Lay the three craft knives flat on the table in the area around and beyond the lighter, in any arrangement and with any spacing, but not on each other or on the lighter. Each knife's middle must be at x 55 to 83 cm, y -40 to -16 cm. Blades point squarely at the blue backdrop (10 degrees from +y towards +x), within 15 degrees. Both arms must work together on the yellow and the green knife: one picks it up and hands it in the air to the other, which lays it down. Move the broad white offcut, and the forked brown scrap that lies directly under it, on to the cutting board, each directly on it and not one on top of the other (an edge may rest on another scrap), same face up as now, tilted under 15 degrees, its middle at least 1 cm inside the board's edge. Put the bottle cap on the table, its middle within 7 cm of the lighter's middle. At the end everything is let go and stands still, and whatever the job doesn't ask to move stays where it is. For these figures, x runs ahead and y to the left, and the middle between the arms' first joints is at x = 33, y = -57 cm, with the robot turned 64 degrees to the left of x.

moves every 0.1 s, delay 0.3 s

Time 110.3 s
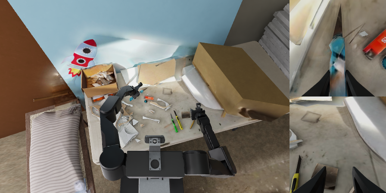C561 R589812392484558580598500520041e624784281 L479832437536589529562501421023e434750364

hold
L503490495
L507479490
L516474482500498498490
L524476476500495497490
L532481469500497496490
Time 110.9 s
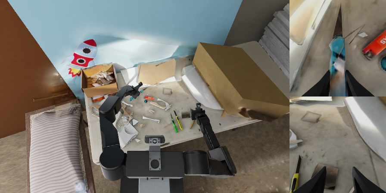C561 R589812392484558580598500520041e624784281 L479829436534589529563501423023e430749363

L535489465499496495490
L533500461498493495490
L532504459497492496490
L524504470497496497490
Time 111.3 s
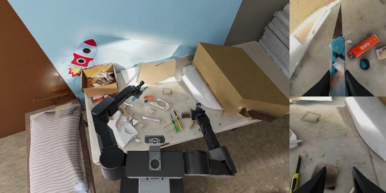C561 R589812392484558580598500520041e624784281 L486818430533588535573500432023e422749359

L524501473499496496490
L523500473499490497490
L533503462498492496490
L529503470498498496490
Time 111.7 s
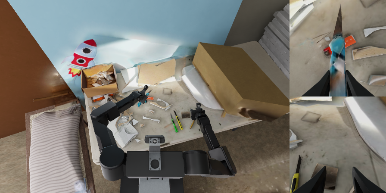C561 R589812392484558580598500520041e624784281 L493818421530587539582497443023e420754357

L531501471499497496490
L525501473499490497490
L535504463498492496490
L531504470498498496490
